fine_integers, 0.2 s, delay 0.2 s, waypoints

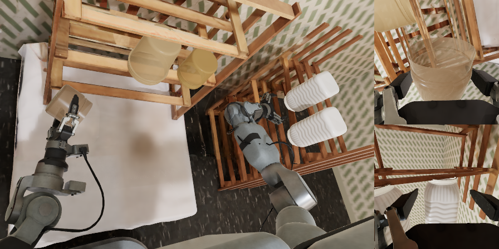R 498 -775 283, 21 -98 -6, 98 21 0, 100. L 484 93 293, 97 -25 -2, 4 26 -97, 92. Camera 138 192 1028, 30 -51 -81, -19 -86 47
49823,-77543,28303,10934,13471,-10301,10036,48368,9295,29330,-8761,14947,-11898,9229

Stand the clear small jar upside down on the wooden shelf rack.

49865,-77566,28298,10931,13486,-10296,10016,51236,7784,35040,-3217,14500,-8822,5206
